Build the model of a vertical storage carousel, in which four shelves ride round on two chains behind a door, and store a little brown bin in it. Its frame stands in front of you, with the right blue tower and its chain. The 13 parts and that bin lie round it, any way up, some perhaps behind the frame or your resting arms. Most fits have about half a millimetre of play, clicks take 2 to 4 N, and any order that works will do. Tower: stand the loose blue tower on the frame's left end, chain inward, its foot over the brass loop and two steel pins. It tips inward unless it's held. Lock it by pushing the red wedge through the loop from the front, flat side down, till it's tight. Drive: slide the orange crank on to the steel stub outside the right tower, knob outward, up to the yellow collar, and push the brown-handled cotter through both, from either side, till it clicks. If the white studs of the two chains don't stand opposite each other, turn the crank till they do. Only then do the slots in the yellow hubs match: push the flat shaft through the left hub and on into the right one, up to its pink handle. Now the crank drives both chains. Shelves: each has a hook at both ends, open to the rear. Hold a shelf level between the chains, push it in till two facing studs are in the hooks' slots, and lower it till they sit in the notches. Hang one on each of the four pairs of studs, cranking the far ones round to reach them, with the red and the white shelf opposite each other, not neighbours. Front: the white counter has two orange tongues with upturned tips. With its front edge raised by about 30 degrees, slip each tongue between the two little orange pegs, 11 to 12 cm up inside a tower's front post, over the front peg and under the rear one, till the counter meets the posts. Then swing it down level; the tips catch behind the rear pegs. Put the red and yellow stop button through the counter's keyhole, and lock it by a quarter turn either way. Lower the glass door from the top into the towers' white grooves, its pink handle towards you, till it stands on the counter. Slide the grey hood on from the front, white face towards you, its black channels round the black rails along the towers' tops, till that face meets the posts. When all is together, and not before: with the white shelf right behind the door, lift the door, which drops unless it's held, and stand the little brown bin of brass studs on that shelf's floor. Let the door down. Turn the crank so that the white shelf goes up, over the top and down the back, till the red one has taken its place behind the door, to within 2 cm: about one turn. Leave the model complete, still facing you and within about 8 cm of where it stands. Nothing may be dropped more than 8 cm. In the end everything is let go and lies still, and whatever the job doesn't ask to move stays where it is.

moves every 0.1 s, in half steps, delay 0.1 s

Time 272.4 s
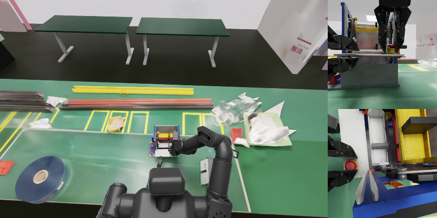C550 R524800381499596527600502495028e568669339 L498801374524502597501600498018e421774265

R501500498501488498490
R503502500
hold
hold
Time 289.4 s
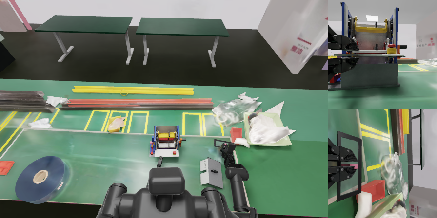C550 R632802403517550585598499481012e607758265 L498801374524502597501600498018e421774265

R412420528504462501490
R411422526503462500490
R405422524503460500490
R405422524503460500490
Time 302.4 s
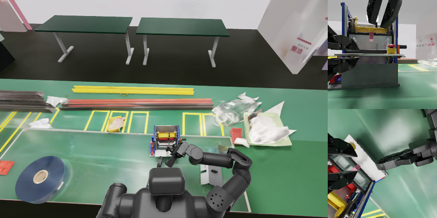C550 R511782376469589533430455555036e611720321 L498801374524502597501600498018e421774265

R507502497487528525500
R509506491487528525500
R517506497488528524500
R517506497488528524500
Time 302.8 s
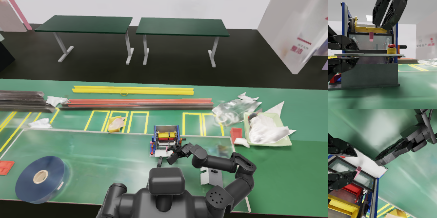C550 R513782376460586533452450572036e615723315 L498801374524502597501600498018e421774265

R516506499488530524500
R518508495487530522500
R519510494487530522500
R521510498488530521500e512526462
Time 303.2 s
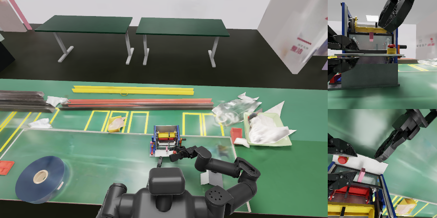C550 R516783376454582534475451583036e618726309 L498801374524502597501600498018e421774265

R518510498490526518500e510524465
R511508495494518513500
R511506495496514509500
R510504497496512509500
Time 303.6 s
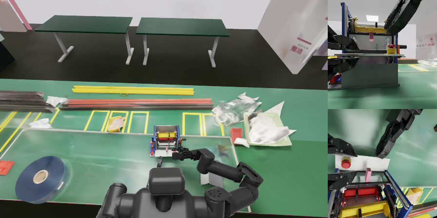C550 R520785376451578538494454589036e620730303 L498801374524502597501600498018e421774265

R511506498494512508500
R513506499495514507500
R513506499495514507500
R505502496498506503500
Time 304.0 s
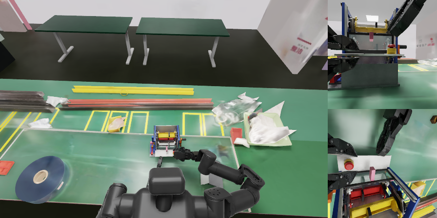C550 R522786376450577540507457590036e621730300 L498801374524502597501600498018e421774265

hold
hold
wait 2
R512504501496514509500
R523510499493528517500
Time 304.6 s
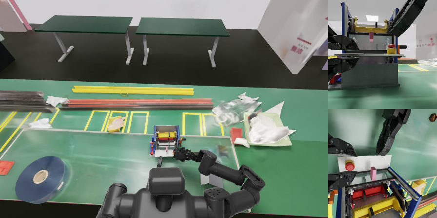C550 R523786376449576541510458590036e621731299 L498801374524502597501600498018e421774265

R533516499492534519500
R534516497489534519500
R537514496490534518500
R539514500491534516500
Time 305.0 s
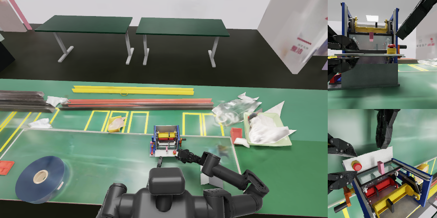C550 R530789376450571550539468586036e624732291 L498801374524502597501600498018e421774265

R537514499490534518500
R536514501490536518500
R539514500491536516500e501512464
R540514499490534515500
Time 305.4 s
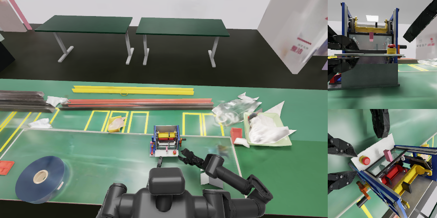C550 R537791376455569557563479575036e625733285 L498801374524502597501600498018e421774265

R537514496488536516500
R536510498490536515500
R537512496490536515500
R540512499490536515500
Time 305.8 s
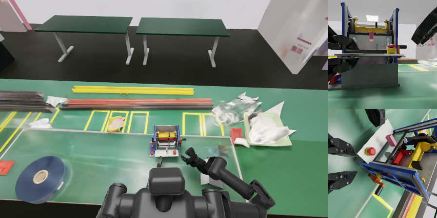C550 R544793376463569563582492557036e625734279 L498801374524502597501600498018e421774265

R538512495488536514500
R535510495488536514500e490524473
R535510495488536514500e487526474
R539512493485536514500
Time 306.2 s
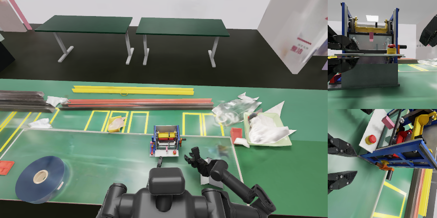C550 R552795375474571565594504534036e624737274 L498801374524502597501600498018e421774265

R538508495486536512500
R537506496488536514500
R535508493488536514500
R539512490485536511500
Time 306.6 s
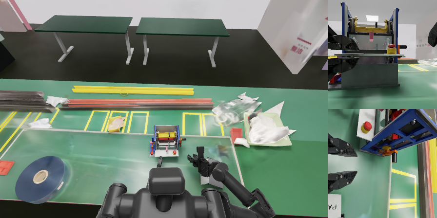C550 R560796374484575564599515508036e622740270 L498801374524502597501600498018e421774265

R535510488485536511500
R537506492486536512500e481526482
R535508488486536512500
R538508488486536512500
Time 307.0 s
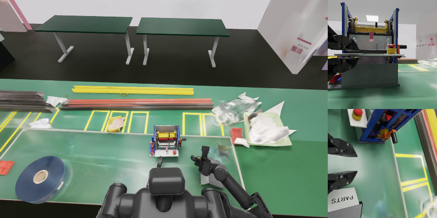C550 R567798371493581558596522481036e620744267 L498801374524502597501600498018e421774265

R536508486485536511500
R539508486486536510500
R535506485486536510500
R536506484485536511500
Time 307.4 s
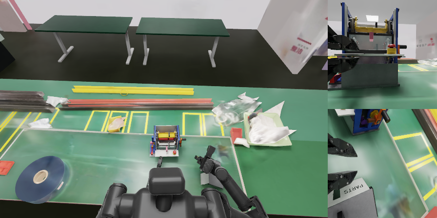C550 R575799367502587550586524454036e617747265 L498801374524502597501600498018e421774265

R535506485485536511500
R539504483486536510500e504494501
R536502484486536510500e512486504
R538504480484534508500
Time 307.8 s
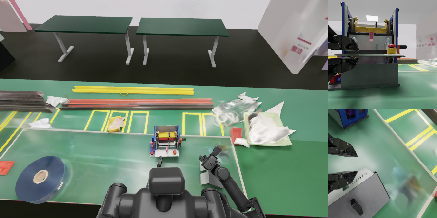C550 R583800364507592539568524431036e616749265 L498801374524502597501600498018e421774265

R534504480486534510500
R537502479486536510500e511486505
R535502478484536508500e519476511
R541502477484536506500
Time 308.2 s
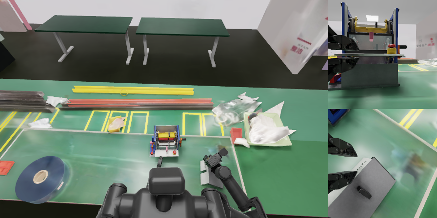C550 R589800360508596528550521416036e617747265 L498801374524502597501600498018e421774265

R535500478484536508500
R538498478485536507500e538440519
R541496477487536505500
R535498478487532505500
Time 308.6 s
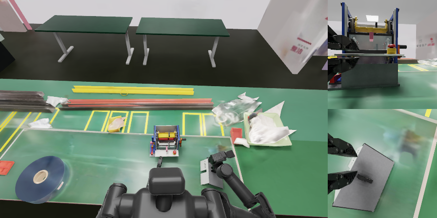C550 R597800354508599514522512403036e623738269 L498801374524502597501600498018e421774265

R522500486489520505500e520460514
R520496489492518504500e516464512
R520494489494522505500
R519496491494522505500
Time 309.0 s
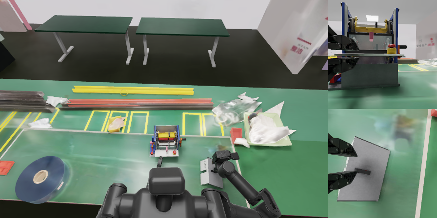C550 R601800352506600507508506401036e626732271 L498801374524502597501600498018e421774265

R510498492495514504500e511472508
R509498494497512505500e514464508
R513496492497514505500
R511496491497516505500
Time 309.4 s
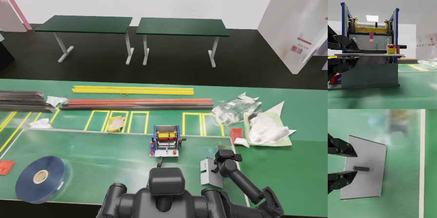C550 R603799350502600503495503400036e628727272 L498801374524502597501600498018e421774265

R510496492494516505500e508476506
R507498493495514507500e510466510
R511496498500508500500
R504500498
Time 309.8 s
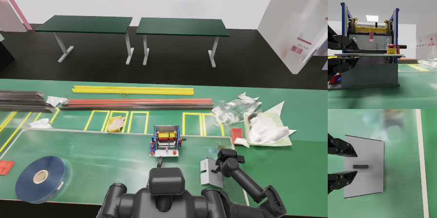C550 R605798349499600501486501401036e629724272 L498801374524502597501600498018e421774265

R498502499
hold
hold
hold
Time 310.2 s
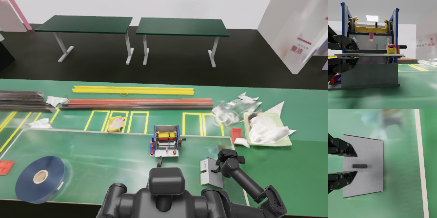C550 R605798349499600501486500401036e629724272 L498801374524502597501600498018e421774265

R498526499499498502500
R498550499
R499542494e500498510
R498534496e502496511
R503532500
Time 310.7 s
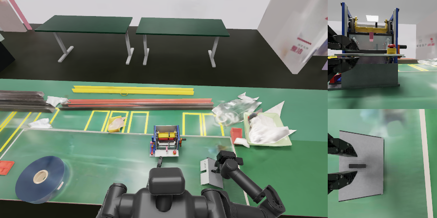C550 R604806349499600501487500401036e629725273 L498801374524502597501600498018e421774265

R501536496
R498530499
R498524499
R500520500
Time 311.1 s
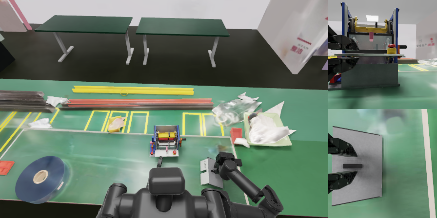C550 R604812348499600500487500401036e628727273 L498801374524502597501600498018e421774265

R500516500
R500514500
R500512500
R498512499
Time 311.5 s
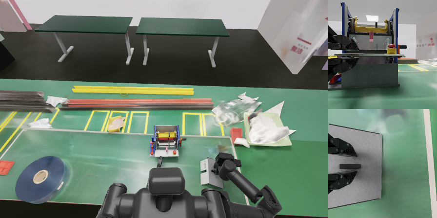C550 R605815348499600500487500401036e628728274 L498801374524502597501600498018e421774265

R498514499e500500507
R500510500e501496508
R504504498
R503500500
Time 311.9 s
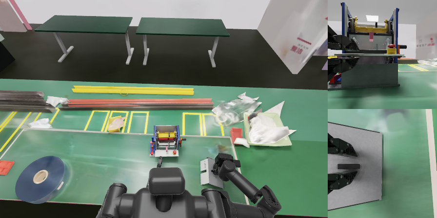C550 R604816349499600500487500401036e628728274 L498801374524502597501600498018e421774265

hold
hold
R500502497498500499464 L495504482510510507500
R501502498498500499465 L493506465519518511500
